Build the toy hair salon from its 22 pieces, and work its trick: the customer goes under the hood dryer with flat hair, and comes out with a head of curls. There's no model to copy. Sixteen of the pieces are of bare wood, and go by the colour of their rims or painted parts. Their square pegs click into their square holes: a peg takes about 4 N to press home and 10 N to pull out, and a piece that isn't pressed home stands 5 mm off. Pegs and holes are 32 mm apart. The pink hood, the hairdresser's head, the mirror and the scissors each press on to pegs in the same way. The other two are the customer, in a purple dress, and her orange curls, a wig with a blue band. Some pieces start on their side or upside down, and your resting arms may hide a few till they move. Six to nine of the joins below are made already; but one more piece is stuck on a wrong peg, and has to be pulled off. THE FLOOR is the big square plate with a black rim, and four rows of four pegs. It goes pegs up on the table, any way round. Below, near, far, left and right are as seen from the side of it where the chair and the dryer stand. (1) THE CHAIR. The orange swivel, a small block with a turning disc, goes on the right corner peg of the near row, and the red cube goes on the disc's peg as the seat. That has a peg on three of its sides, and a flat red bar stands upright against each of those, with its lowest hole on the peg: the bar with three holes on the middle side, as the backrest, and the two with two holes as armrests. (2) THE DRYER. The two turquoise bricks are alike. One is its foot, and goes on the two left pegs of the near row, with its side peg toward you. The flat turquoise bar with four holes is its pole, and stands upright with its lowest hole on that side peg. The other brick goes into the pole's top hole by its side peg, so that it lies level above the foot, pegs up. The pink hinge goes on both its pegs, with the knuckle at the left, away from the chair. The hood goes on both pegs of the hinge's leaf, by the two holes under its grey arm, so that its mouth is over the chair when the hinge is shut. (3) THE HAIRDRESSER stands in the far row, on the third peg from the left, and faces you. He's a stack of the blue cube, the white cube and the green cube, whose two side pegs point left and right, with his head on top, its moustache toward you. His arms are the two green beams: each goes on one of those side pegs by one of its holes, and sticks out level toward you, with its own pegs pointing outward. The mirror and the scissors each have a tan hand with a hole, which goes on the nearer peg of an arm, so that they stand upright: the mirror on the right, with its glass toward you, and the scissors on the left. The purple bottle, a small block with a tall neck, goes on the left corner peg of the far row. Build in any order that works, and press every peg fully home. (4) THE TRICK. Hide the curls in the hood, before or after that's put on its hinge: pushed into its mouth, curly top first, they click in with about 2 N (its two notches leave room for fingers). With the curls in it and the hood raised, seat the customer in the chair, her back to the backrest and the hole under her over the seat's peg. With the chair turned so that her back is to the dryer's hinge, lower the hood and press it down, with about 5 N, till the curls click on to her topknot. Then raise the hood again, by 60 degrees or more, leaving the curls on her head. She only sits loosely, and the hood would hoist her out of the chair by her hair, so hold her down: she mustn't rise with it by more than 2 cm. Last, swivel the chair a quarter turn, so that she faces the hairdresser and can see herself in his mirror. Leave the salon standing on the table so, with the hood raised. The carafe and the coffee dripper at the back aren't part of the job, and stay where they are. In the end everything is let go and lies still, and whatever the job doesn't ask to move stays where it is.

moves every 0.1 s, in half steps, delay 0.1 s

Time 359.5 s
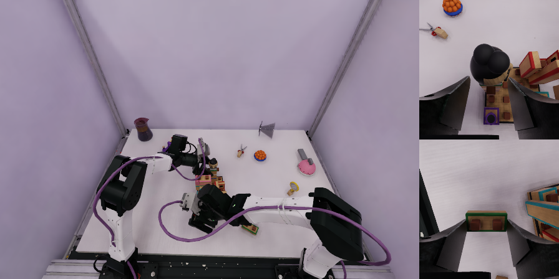C545 R489690325439577520521492597063 L505680380595531506506502400060

R447532467486466476490 L513506498
R464536470487472479490 L513506498
R486542476490480485490 L514504496
R497540482493486492490 L512504495
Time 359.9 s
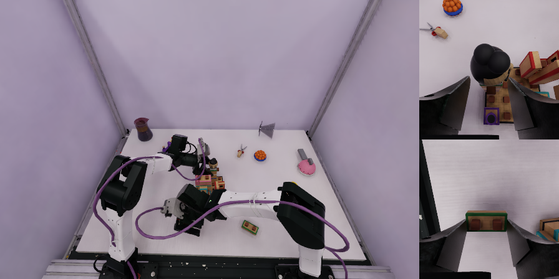C545 R479696323446584507507496600063 L505681380595531506506502400060

R499530486495490497490 L511504497
R497522489497492501490 L507502500
R497516489497494501490 L507502500
R497514489 L507502500
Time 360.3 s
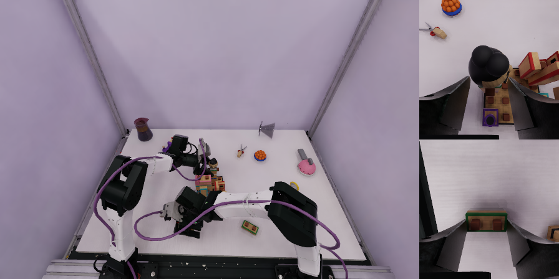C545 R479700322448586504504498600063 L506681380595532506506502400060

R496508491 L507502500
R496506491 L507502500
R496504491 L507502500
R496504491 L507502500
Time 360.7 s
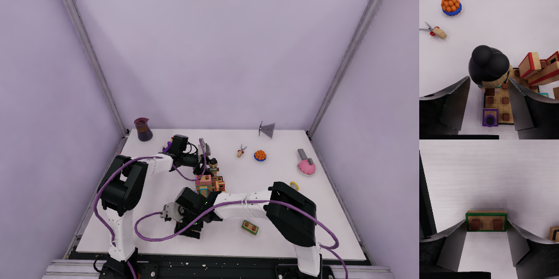C545 R479701322449586504504498600063 L506681380595532506506501400060

R496504491 L506498501
R496504491 L503496502
R496504491 L501494503
R496504491 L501494503
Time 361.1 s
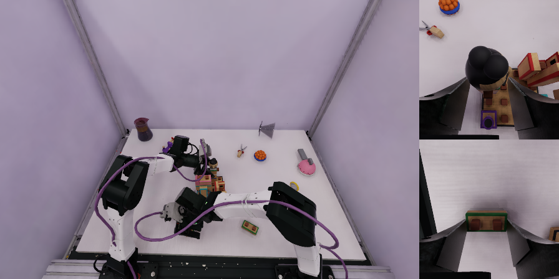C545 R479701322449586504504498600063 L507682380595532505505500400060

R498504492 L501494503
R497504494 L501494503
R498504492 L501494503
R498504492 L501494503
R498504492 L501494503
R498504492 L501494503
R498504492 L501494503
R500504493 L501494503
R500502496 L501496503
hold
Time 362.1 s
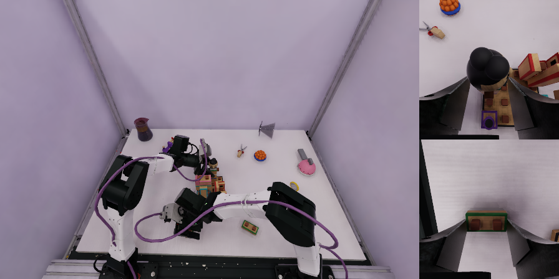C545 R478701321448585502502499600063 L507681380595532505506500400060

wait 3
R500504500
R500506500
R500506500 L500500500500500500460
R500506500 L500500500500500500460
